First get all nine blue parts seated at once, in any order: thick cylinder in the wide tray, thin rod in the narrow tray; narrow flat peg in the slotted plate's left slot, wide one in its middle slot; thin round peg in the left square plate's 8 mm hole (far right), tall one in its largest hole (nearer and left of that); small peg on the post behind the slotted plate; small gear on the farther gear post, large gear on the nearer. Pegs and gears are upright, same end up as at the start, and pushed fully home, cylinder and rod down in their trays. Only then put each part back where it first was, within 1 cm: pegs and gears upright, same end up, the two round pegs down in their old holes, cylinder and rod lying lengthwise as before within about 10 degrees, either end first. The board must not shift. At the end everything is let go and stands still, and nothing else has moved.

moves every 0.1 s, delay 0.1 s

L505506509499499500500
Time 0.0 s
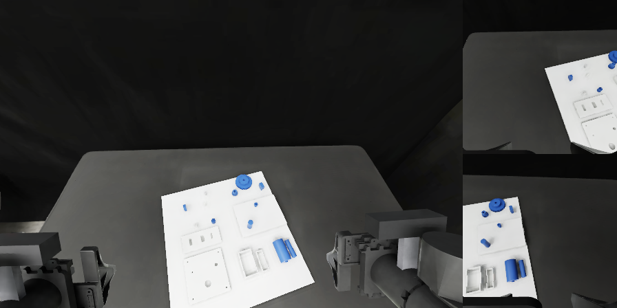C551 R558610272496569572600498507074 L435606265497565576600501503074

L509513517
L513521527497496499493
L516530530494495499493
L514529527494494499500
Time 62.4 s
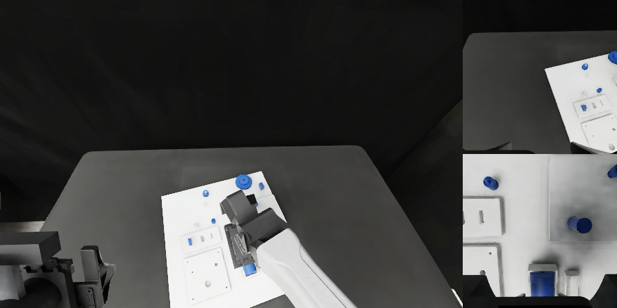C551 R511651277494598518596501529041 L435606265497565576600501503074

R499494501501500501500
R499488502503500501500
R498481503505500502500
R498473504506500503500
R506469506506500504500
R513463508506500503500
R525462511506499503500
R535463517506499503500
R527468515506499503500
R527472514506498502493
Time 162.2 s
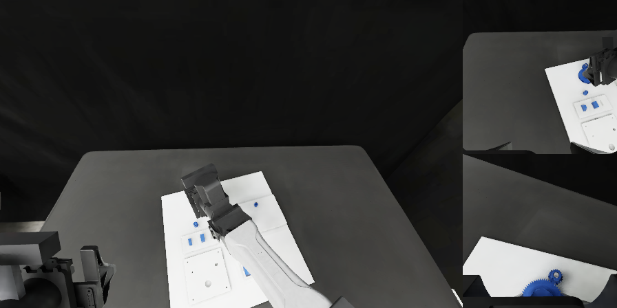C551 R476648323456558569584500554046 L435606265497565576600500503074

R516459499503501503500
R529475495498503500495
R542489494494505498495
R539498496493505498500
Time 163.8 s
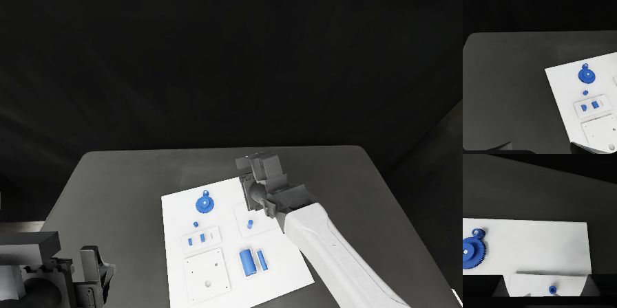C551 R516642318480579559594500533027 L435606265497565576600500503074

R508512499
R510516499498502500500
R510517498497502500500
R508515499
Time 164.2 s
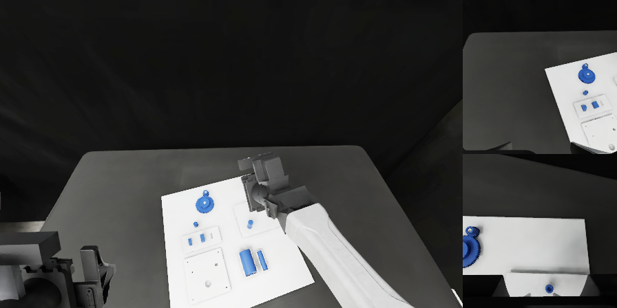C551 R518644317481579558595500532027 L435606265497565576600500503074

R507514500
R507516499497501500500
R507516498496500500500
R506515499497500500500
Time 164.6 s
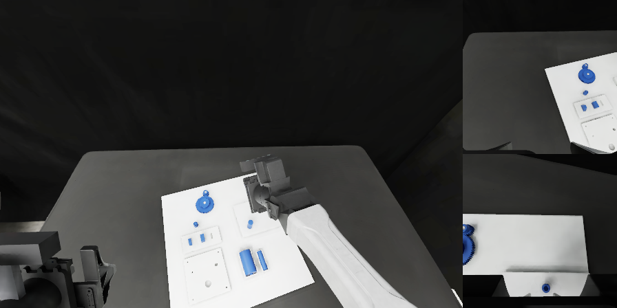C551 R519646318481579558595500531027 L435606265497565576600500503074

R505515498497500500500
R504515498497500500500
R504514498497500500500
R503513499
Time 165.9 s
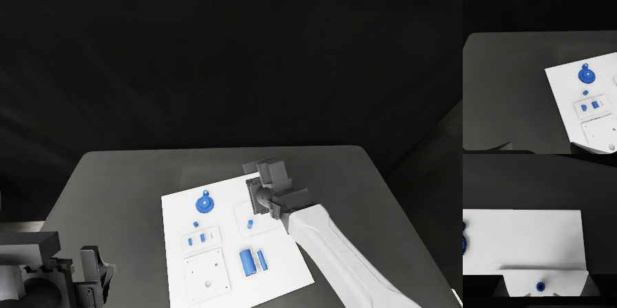C551 R521649317482581556595500531027 L435606265497565576600500503074

hold
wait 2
R495496509502500501500
R492494516504500501500
R491491519505500502500
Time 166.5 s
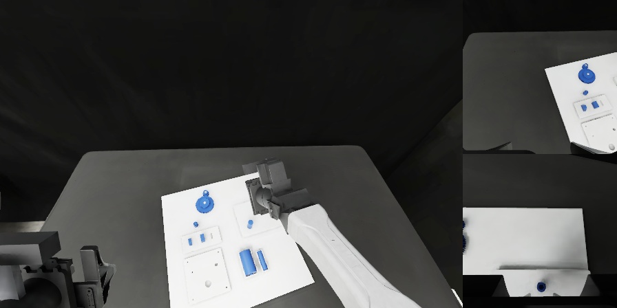C551 R521651318482581555595500531027 L435606265497565576600500503074

R492491516505500502500
R492493514506500502500
R493492511505500501500
R495496505
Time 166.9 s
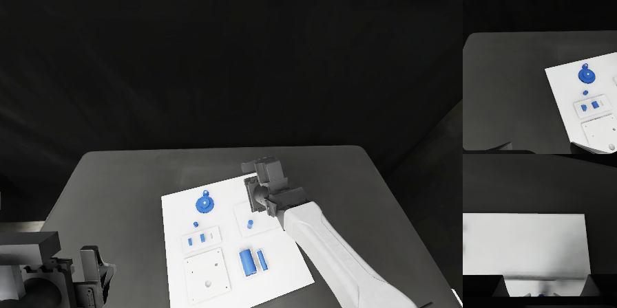C551 R520652321481579558595500531027 L435606265497565576600500503074

R497499501500500500500
R498501500
R499503498499500500500
R499505496498500499500
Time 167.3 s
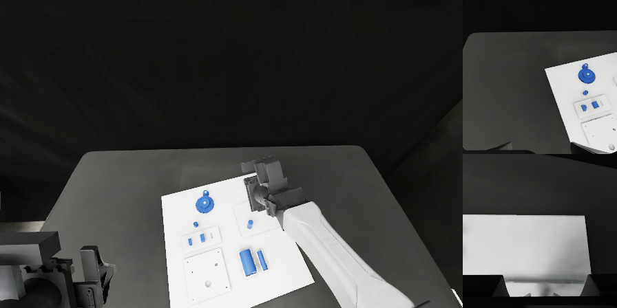C551 R520652321481580558595500531027 L435606265497565576600500503074

R499507495
R499507495
R499506495
R499503497
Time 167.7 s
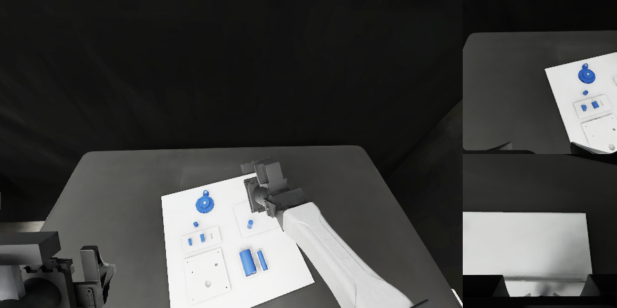C551 R520654320482580557595500531027 L435606265497565576600500503074

R498502498
R498502498
R498502498
R500502499
R500501500
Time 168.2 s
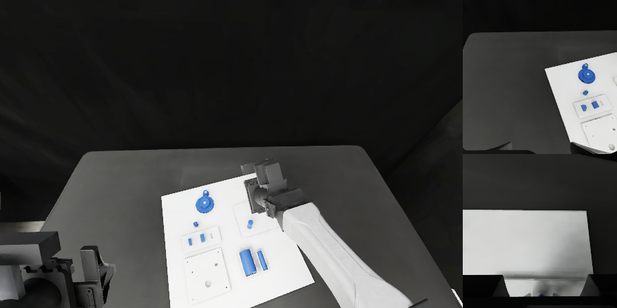C551 R520654320482581556595500531027 L435606265497565576600500503074

hold
R500500500500500500473
R501500500500500500473
R500500500500500500488
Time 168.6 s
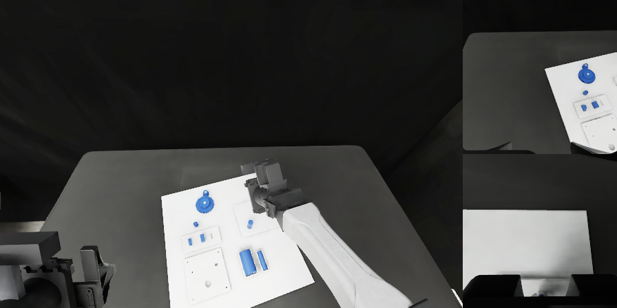C551 R520654320482581556595500531009 L435606265497565576600500503074

R500500500500500500491
R500500500499500500491
R500500500499500500491
R500494501501500500491
R500488502502500500491
R499481502503500501491
R499474503505500502491
R499469503506500502491
R499464504507500502491
R499464504507500502491
R499464504507500502491
R499464503507500502491
R499464503507500502491
R499467503506500502491
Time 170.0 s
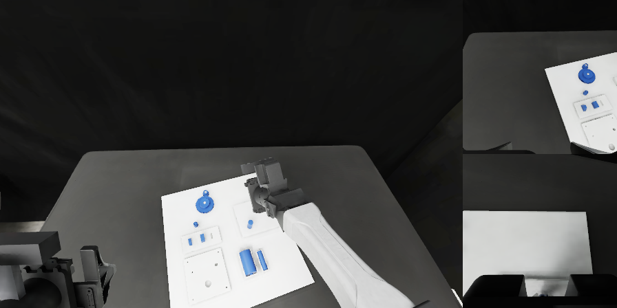C551 R520651320481579558595500531009 L435606265497565576600500503074

R499476503505500502491
R499489502
hold
R500505500
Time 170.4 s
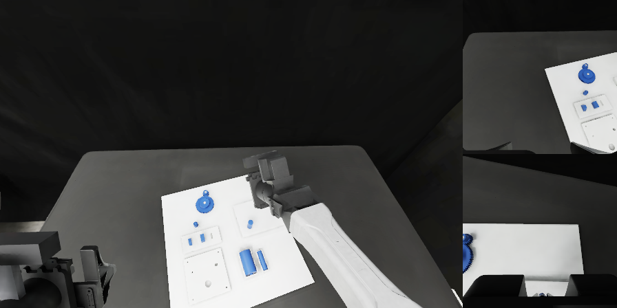C551 R520644321480576562595500531009 L435606265497565576600500503074

R500505501
R500505500
R500505500
R500505500
R500505500
R500505500
R500505499
R500505500
R500505499
R500505499
R500505499
R500505499
R500505499
R500505499
R501505499
R501505499
R500504499
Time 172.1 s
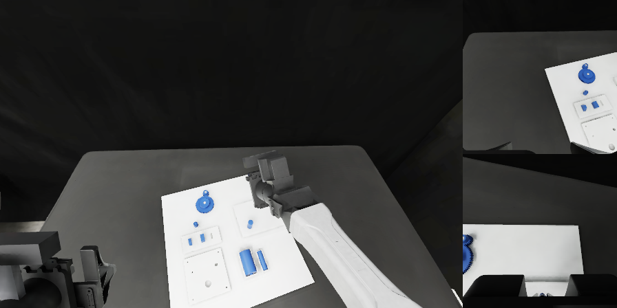C551 R520644321480576562595500531009 L435606265497565576600500503074

R500503500
hold
hold
hold
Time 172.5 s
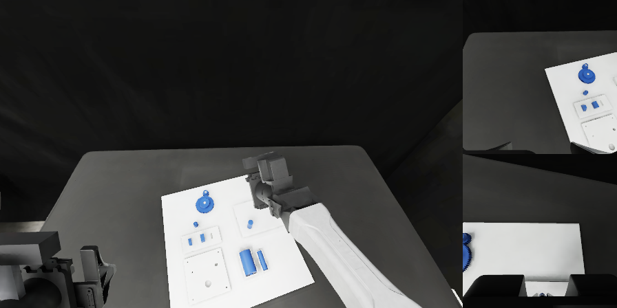C551 R520645321480577561595500531009 L435606265497565576600500503074

hold
R497486497
R495473493
R489462488500498500491
R482447489504496501491
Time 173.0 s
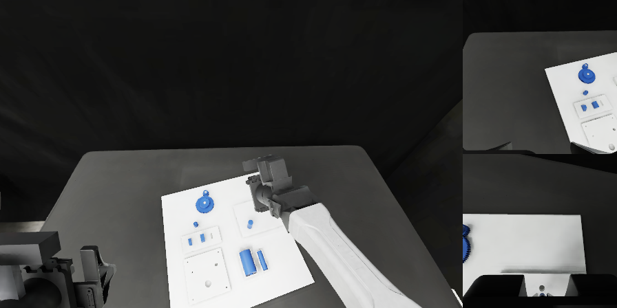C551 R520647317481581555595500531009 L435606265497565576600500503074

R475443485506493501491
R473444479506492501491
R471446474506490501491
R471450472506488501491
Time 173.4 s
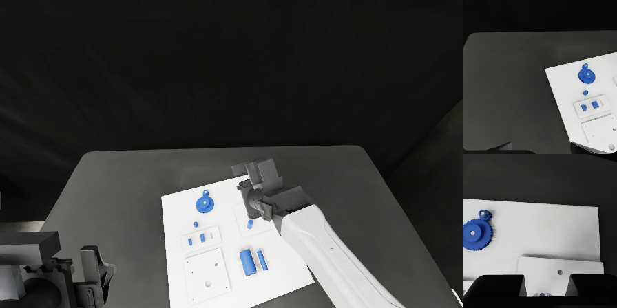C551 R512641309479584550592500538009 L435606265497565576600500503074

R476457474505489501491
R478467469503489500491
R479474465501488500491
R478477463500488499491
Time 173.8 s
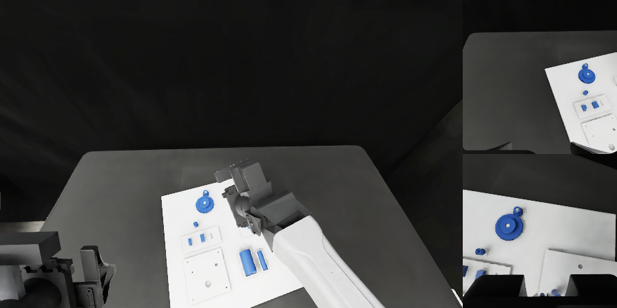C551 R504636300475584548588499548009 L435606265497565576600500503074

R476478463500487500491
R474478462500487501491
R482478472501491502491
R483486473502492502491
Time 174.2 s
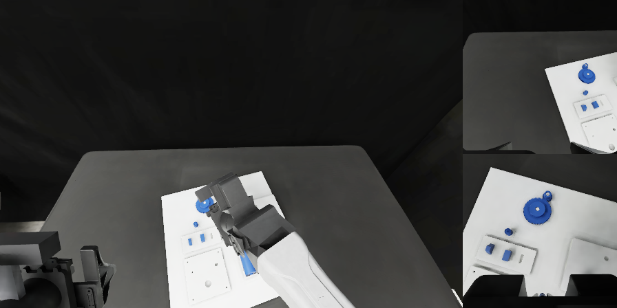C551 R496637289472587541581499558009 L435606265497565576600500503074

R483494472502492502491
R486494477502494502491
R485498480502495503491
R487500485504498504491
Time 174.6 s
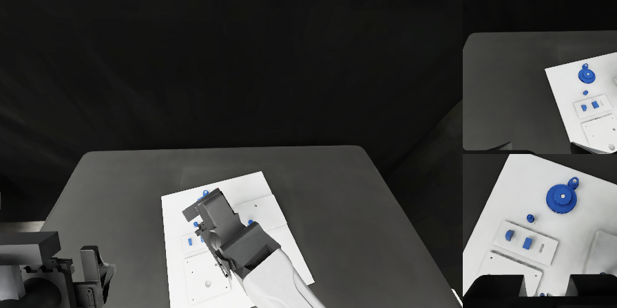C551 R492642282471588537577499563009 L435606265497565576600500503074

R489501486503499504491
R492496487503500503491
R493492492503500503491
R495491496503501503491
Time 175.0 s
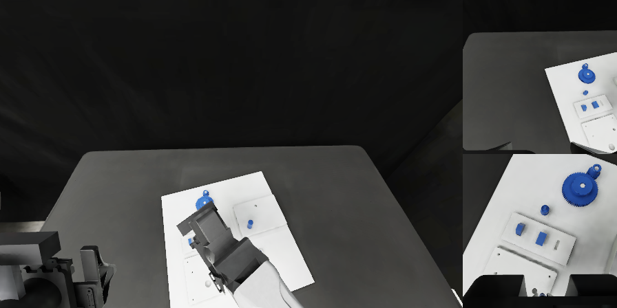C551 R490649278470589535576500565009 L435606265497565576600500503074

R496490498503501503491
R496492497503501502491
R496493497503500502491
R496494497503500501491
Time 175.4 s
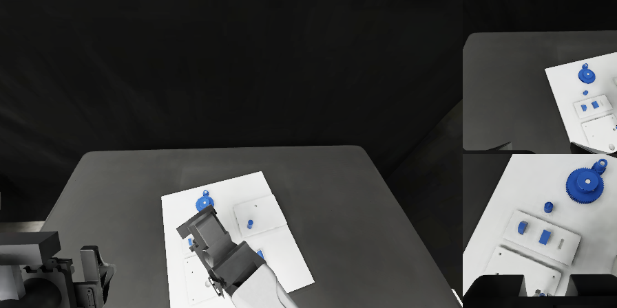C551 R489651277469588535577501564009 L435606265497565576600500503074

R497494498
R498495498
R498495498
R499494498
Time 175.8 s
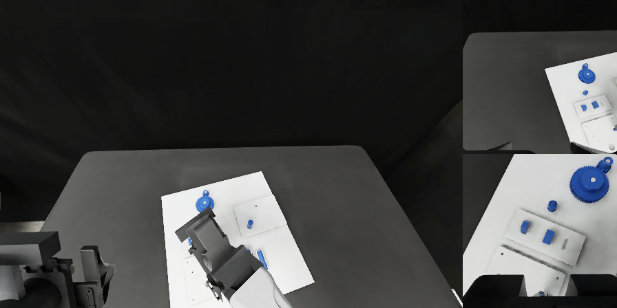C551 R488652277469588536576500565009 L435606265497565576600500503074

R501493498
R501492498
R500492498
R500492498
R501492498
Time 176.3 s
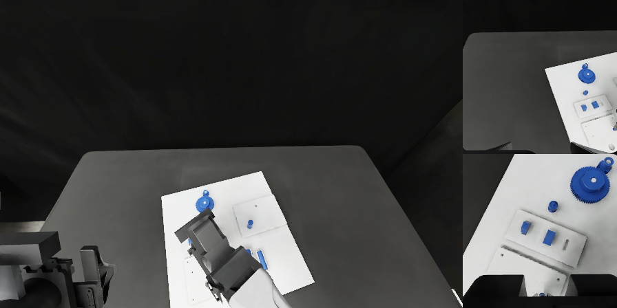C551 R488653276469588537577500564009 L435606265497565576600500503074

R501492499
R500492499
R500492499
R500493499
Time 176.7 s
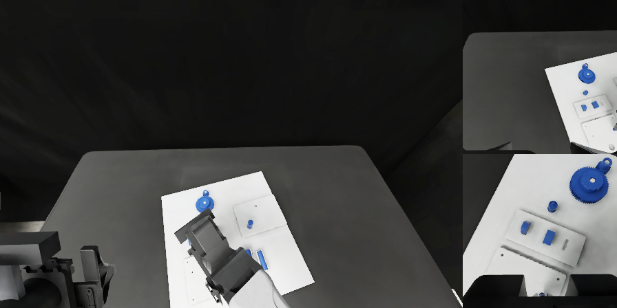C551 R488652276469588537577500564009 L435606265497565576600500503074

R500495500
R499498502
hold
hold
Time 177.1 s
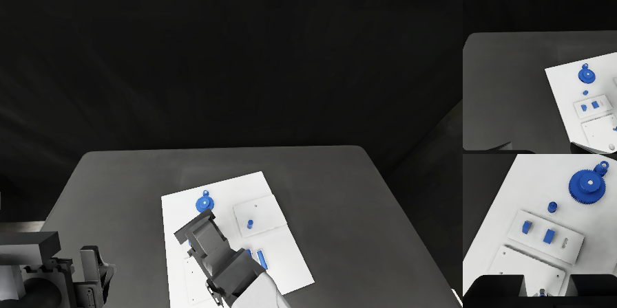C551 R488651276469587538577500564009 L435606265497565576600500503074

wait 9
R499503501499500500491
R500505500498500499491
R500508500
R499510501
R498509501
R499509501
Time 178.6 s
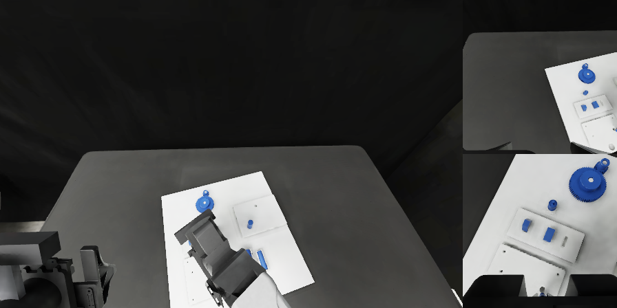C551 R489651275469588537577500564009 L435606265497565576600500503074

R499509502
R499509502
R499509501
R499509501
R499508501
R499505501
R499504501
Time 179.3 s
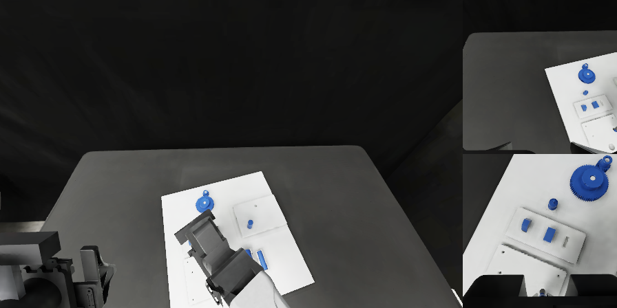C551 R488652276470588537577500564009 L435606265497565576600500503074

R500503500
R500503500
R500503500
R500503500
R501503499
R501503499
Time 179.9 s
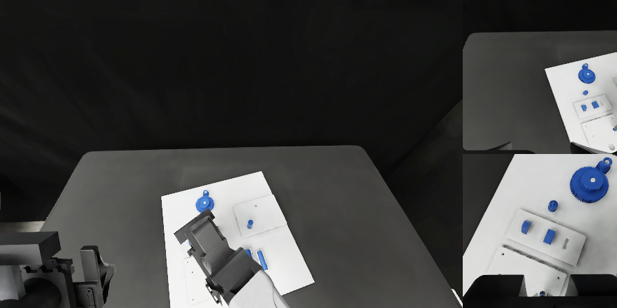C551 R488652276469588537577500564009 L435606265497565576600500503074

R501503498
R501503499498500499491
R501503501498501498491
R500503502
R499499502
R497496503
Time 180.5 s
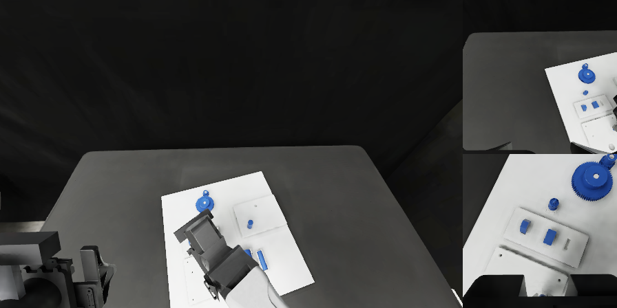C551 R488654276471589535577499564009 L435606265497565576600500503074

R496496505
R498496503
R500495501502500502491
R501496499505500504491
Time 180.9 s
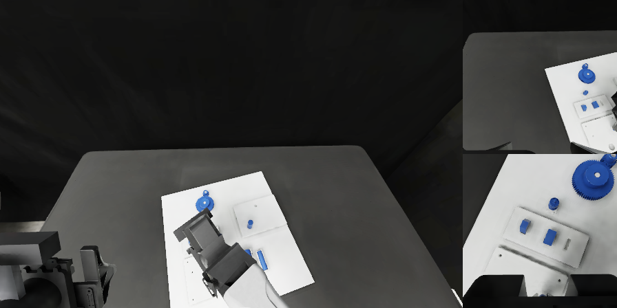C551 R488654276472590535577499564009 L435606265497565576600500503074

R502497498507500506491
R503497496508500507509
R504497495508500507500
R504499495507500506500
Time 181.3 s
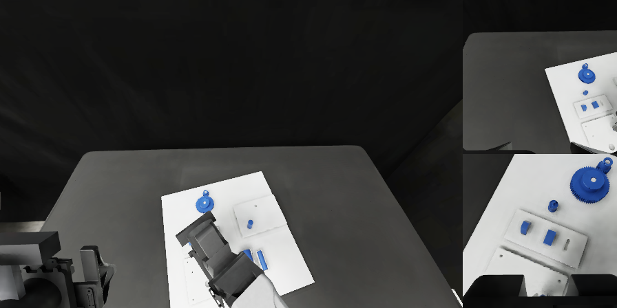C551 R488654276466584542577499564010 L435606265497565576600500503074

R504501494505500504500
R505501494503500502500
R505501494
R505501494
